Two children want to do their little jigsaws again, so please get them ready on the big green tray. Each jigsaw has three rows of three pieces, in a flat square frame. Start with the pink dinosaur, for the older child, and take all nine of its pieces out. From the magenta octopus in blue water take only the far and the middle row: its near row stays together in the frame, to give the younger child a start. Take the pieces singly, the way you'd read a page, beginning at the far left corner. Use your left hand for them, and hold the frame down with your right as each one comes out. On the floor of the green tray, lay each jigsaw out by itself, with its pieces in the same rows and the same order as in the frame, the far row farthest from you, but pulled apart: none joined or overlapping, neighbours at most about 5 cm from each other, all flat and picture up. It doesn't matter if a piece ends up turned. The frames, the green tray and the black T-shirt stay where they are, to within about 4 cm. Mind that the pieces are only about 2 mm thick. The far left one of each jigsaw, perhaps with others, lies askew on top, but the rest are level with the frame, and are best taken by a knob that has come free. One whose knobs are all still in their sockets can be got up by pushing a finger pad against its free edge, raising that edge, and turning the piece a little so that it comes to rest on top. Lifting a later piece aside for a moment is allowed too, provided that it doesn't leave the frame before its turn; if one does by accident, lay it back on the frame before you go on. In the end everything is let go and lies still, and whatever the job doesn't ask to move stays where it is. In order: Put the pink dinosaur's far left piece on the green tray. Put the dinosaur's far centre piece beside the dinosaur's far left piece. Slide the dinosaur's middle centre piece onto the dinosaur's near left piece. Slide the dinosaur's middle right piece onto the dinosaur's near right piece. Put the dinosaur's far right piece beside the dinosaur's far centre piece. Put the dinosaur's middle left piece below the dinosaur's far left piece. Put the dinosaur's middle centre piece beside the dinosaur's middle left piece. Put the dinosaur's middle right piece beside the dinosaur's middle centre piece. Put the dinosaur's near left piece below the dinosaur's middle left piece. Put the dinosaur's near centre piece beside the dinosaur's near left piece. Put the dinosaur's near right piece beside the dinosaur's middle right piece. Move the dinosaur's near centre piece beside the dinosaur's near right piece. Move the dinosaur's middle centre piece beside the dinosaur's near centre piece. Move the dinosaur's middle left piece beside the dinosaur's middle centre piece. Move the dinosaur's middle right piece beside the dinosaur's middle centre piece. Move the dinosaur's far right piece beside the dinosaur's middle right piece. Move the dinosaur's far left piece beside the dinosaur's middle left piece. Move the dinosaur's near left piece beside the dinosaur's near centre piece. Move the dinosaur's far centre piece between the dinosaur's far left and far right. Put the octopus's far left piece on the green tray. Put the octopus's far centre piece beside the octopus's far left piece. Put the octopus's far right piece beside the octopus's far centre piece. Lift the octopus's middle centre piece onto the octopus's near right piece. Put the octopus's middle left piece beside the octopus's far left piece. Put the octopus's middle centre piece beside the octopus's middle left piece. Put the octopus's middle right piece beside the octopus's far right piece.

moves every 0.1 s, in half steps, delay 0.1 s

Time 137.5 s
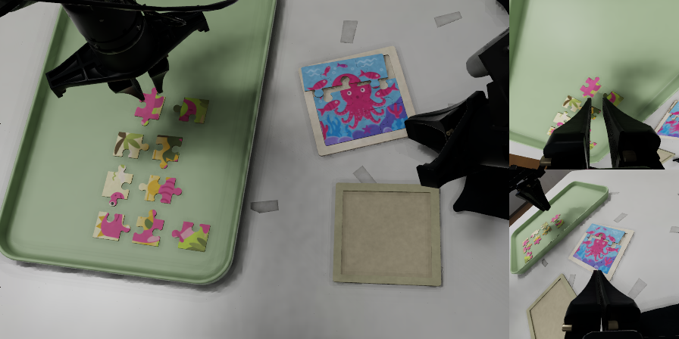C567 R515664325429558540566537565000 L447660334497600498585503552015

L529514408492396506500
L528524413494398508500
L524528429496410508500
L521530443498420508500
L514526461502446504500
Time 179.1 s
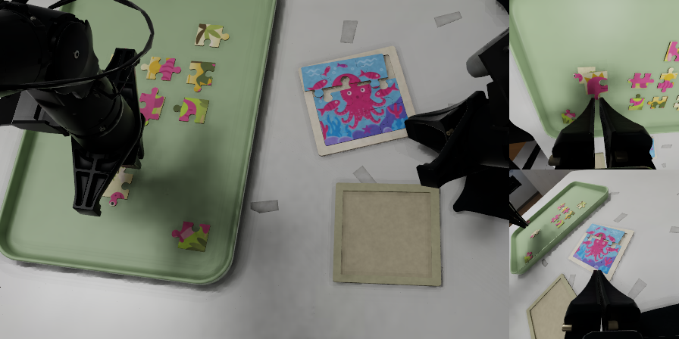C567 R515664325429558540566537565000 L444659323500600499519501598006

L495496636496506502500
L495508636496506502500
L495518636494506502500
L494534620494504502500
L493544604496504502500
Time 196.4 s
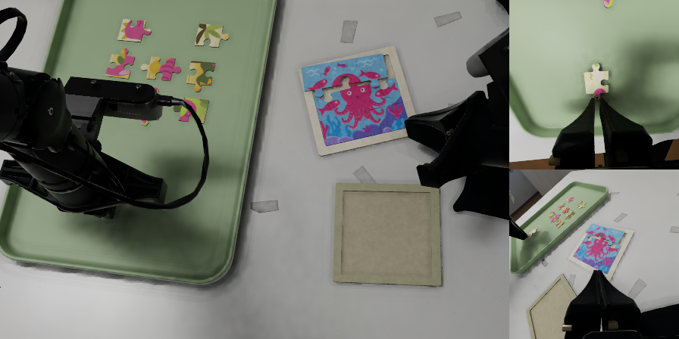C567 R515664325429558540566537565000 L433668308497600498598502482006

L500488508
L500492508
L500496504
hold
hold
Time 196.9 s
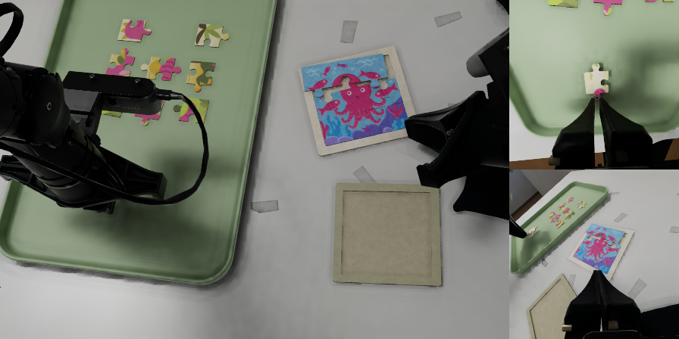C567 R515664325429558540566537565000 L433667309498600499598502482006

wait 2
L503488514
L505474526
L515464557500502500500
L520460581
L527468609500504500500
L530480623496506500500
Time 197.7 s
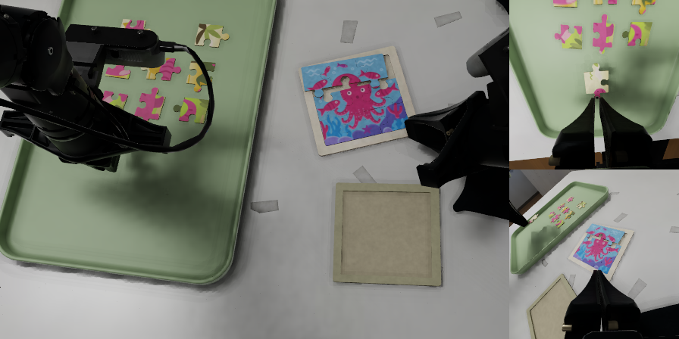C567 R515664325429558540566537565000 L437659323498600502598502482006

L533498631496506500500
L535512632494506500500
L532534617494504502500
L527548601494504502500
L517554563494504500500
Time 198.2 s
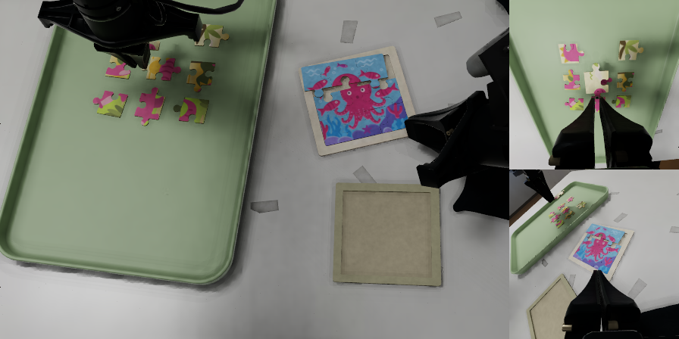C567 R515664325429558540566537565000 L444661352498600501598502481006

L512552535496506500500
L507544512496506500500
L504536504
L502524502
L502514502
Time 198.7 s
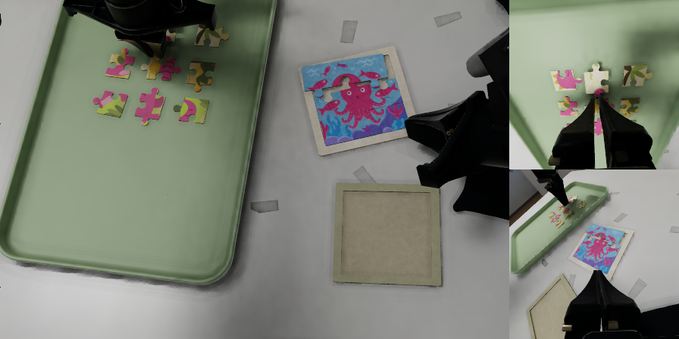C567 R515664325429558540566537565000 L444669355497600498598502479006

L502510504
L502510504
L502510504
L502510502
L502508502
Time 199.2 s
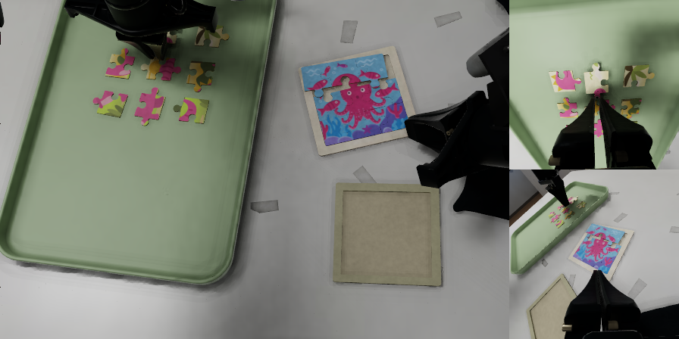C567 R515664325429558540566537565000 L444669355497600497598502478006

L502504502
L502502502
hold
hold
hold
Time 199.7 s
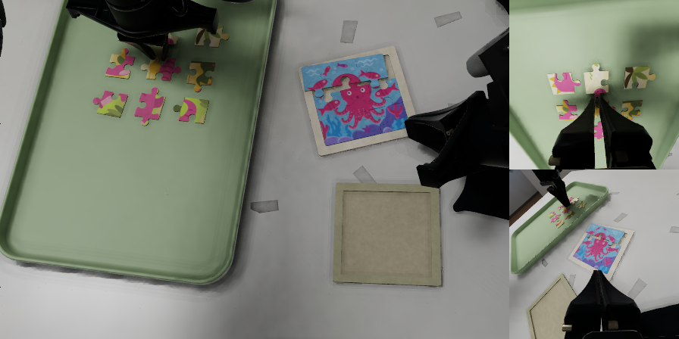C567 R515664325429558540566537565000 L445670356497600498598502478006

R500504504 L500500500500500500514
R500508510 L500500500500500500509
R501512512 L506484498500496500500
R501512512 L512466497500492500500
R500512510 L543446488500484498530
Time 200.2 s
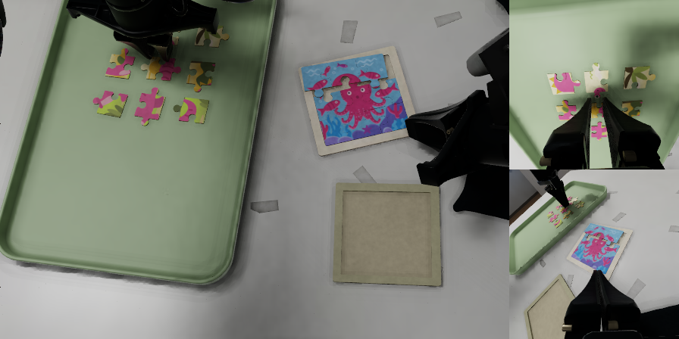C567 R515666326429558540567538564000 L445669356497600498598502479015

R498508508 L575428482502478498530
R496506506 L617434468500474498516
R496504506 L644446459496472500500
R496502504 L656468448492472502500
R496500506 L657488440492472504500
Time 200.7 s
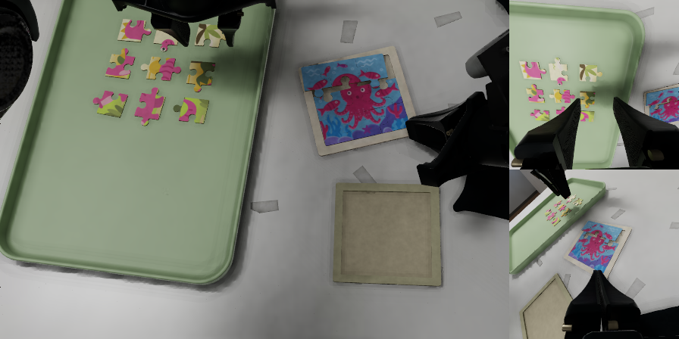C567 R515667326429559539567538564000 L468658351499600500600501495044

R498498506 L633512437490474504500
R498500506 L609524441492476504500
R498500506 L570526452496482502500
R498500504 L544524464500488500500
L523518477506492496500
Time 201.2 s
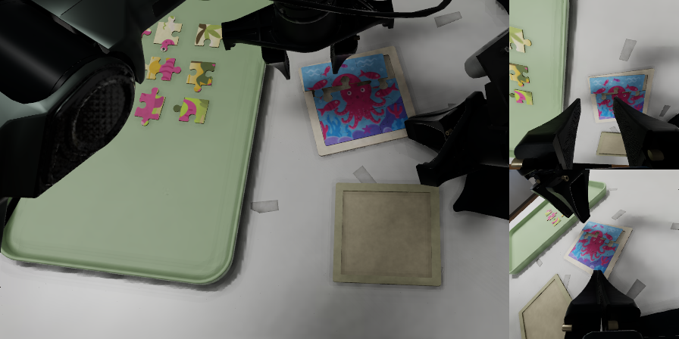C567 R515667326429558539566537565000 L490662341497600496600503508044

L511518481508496494500
L505508488506498494500
L506496496506498496500
L506490498
L504490496
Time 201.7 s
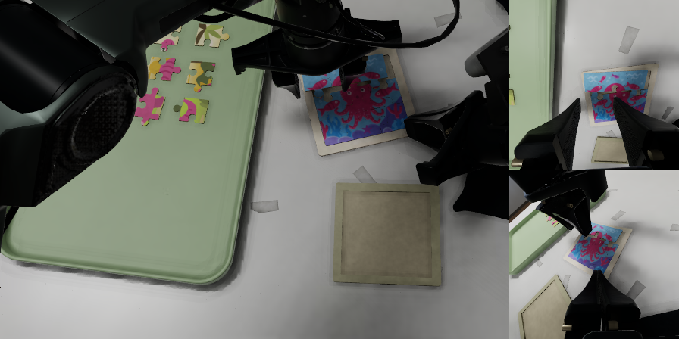C567 R515667327429558540566537565000 L491666339500600499600500510044

L502490496
L502490494
L502492496
L500496498
hold
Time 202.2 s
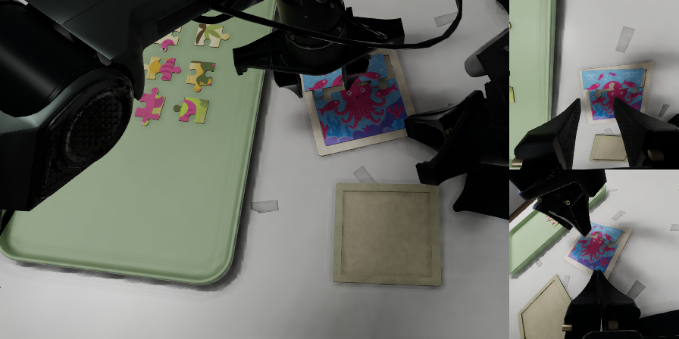C567 R515667327429558540566537565000 L492665338501600500599499510044

hold
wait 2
R500504502 L494508500500500500472
R500508502 L490516500500500500472
R500510502 L492520498500500500486
R500510500 L496522498
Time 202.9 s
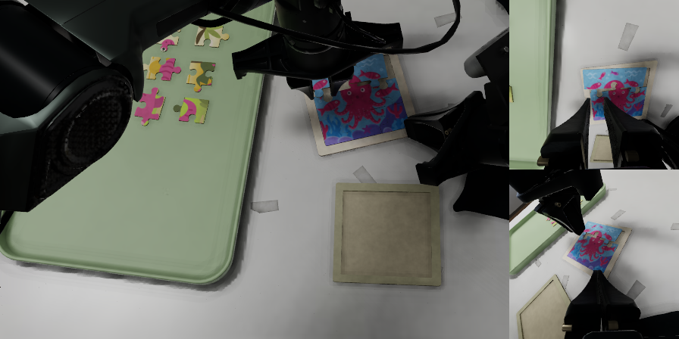C567 R515668327429558540566538565000 L491666338500600500599500510017

R502510500 L496522500
R502508500 L498524500
R502506500 L496524500
R504510498 L494528496496500502500
R504512498 L492530494494500504500
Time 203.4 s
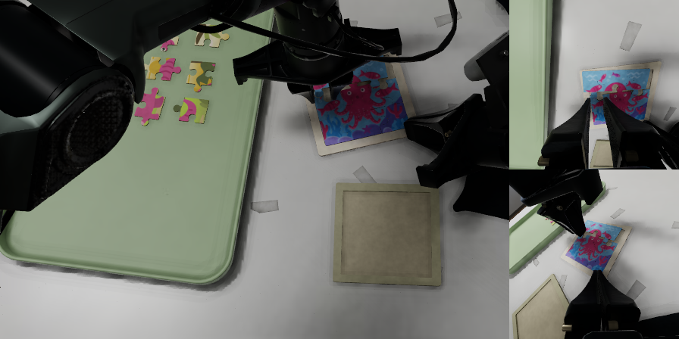C567 R515669327428557540566537566000 L491668338501600501599499510017

R504512496 L492528494494500504500
R504512496 L494522496
R504512496 L494516498
R504512496 L494514498
R504512496 L494514498
R504512496 L496514498
R504510496 L494514498
R504510496 L496512498
R504510496 L496512498
R504508496 L496512498
R504508496 L496510498
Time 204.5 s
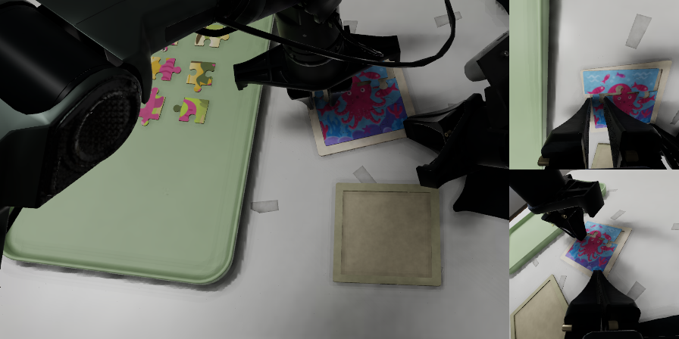C567 R515669327428556541566537566000 L491670337500600499599500510017

R504508496 L496510498
R504508496 L498510498
R504508496 L498510498
R504508496 L498510498
R504508496 L498510498
R504508496 L498510498
R504506496 L498510498
R504508496 L498510496
R504508496 L498510496500500502489
R504508496 L498510498500500502489
R504508496 L498510498
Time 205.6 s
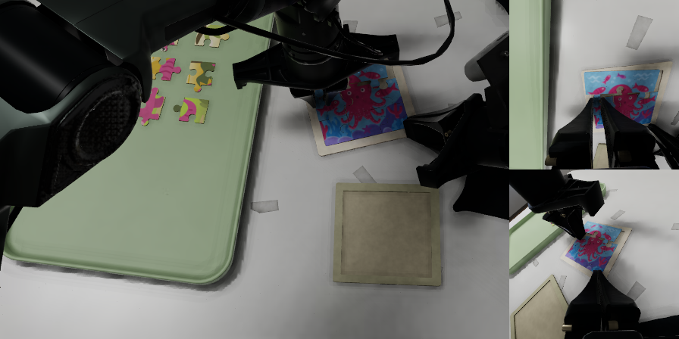C567 R515669327428556541565537566000 L491670338500600499599500511007

R504508496 L500510496
R504508496 L500510496
R504508496 L500510496
R504508496 L502496498500500500500
R504508496 L504484502502500498500
R504508496 L504476502
R504508496 L504466502
R504508496 L502468502
R504508496 L504470504
R504508496 L506470504
R504508496 L506468504
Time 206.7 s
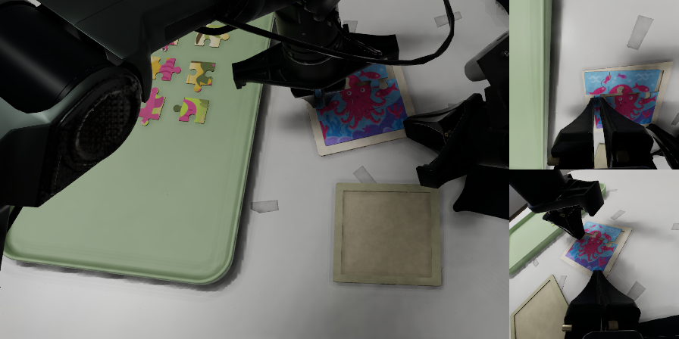C567 R515669327428556541565537566000 L490670337500600499599500510007

R504508496 L504470504
R504508496 L506472506
R504508496 L506478506
R504508496 L504488504
R504508496 L502496500
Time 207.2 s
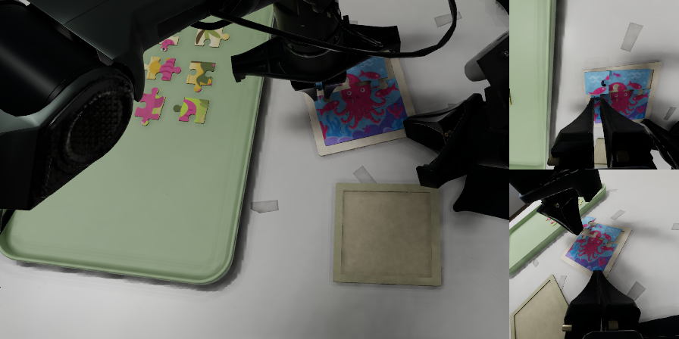C567 R515669327428556541565537566000 L491667338501600500599499510007

R504508496
R504508496
R504506496
R504508496
R504508496 L486490493500504500500
R504506496 L471478485500506500500
R504508496 L436472471500512500500
R504508496 L408472465500514500500
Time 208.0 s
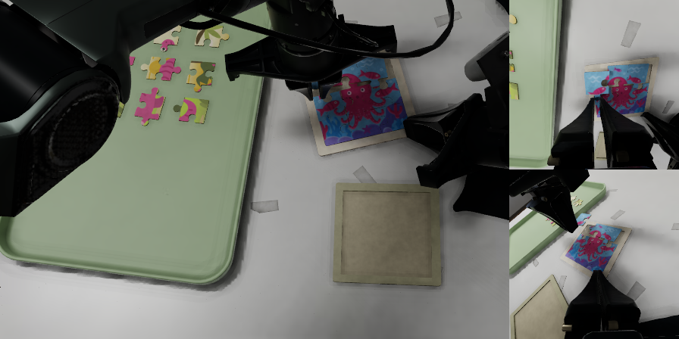C567 R515669327428556541565537566000 L487663335500600500600500507007

R504508496 L378480454500516500500
R504508496 L363484449502516498500
R504508496 L355496443502516498500
R504508496 L355504443502516498500
R504506496 L355516441502516498500
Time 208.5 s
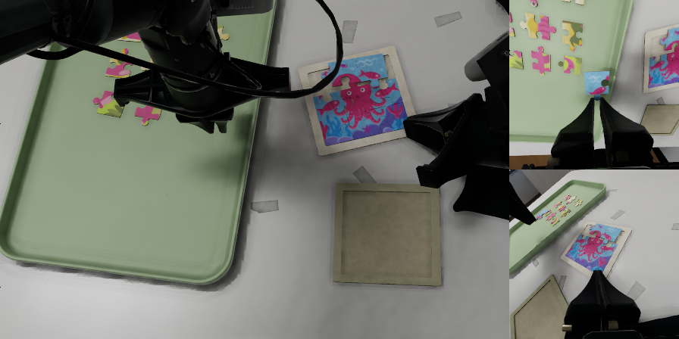C567 R515669327428556541565537566000 L458658323500600499600500496007

R504508496 L357524441502518498500
R504508496 L373538448502518496500
R504508496 L390546455502518496500
R504508496 L424548470502516498500
R504508496 L451546482504514498500
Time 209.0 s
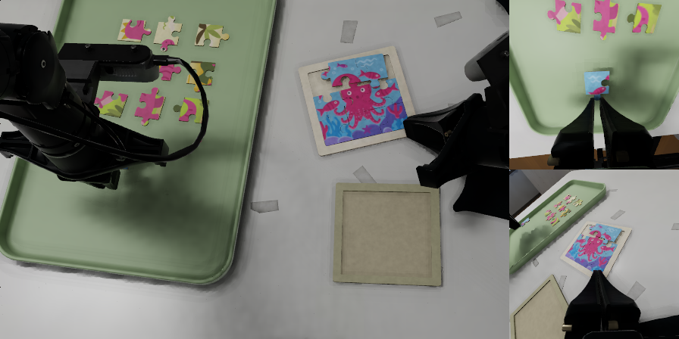C567 R515669327428556541565537566000 L432664312501600498599498484007

R504508496 L476538493502508498500
R504508496 L488536493
R504508496 L494526492
R504508496 L496518492
R504506496 L498514492
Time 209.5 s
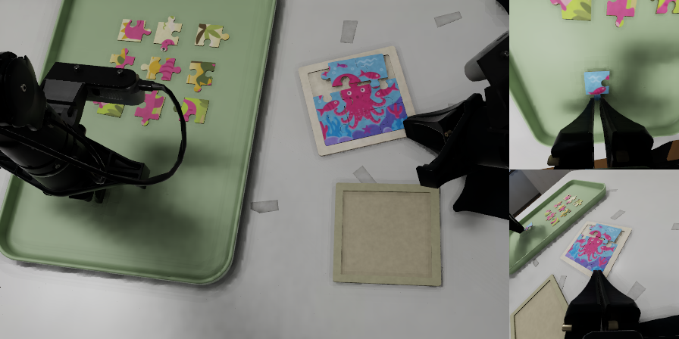C567 R515669327428556541565537566000 L430668312502600500598498479007

R504508496 L498512492
R504508496 L498512492
R504508496 L498512492
R504508496 L498510494
R504508496 L498506496
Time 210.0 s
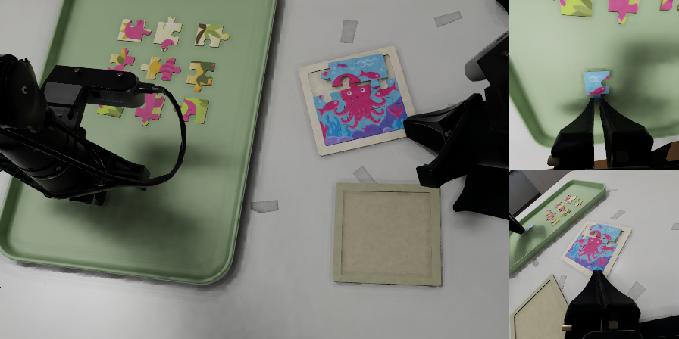C567 R515669327428556541565537566000 L430670311502600499598497480007

R504508496
R504508496
R504506496
R504506496
R504508496
R504508496 L500500500500502500509
R504508496 L500500500500502500509
